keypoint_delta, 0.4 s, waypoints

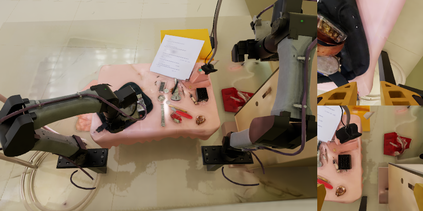R 318 517 469, -1 89 46, 100 -1 3, 93. L -191 755 304, -7 100 1, 38 4 -92, 20. Camera 835, -1 88 47, 100 2 0

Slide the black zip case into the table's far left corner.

R500500500 L499564487502502527501496516
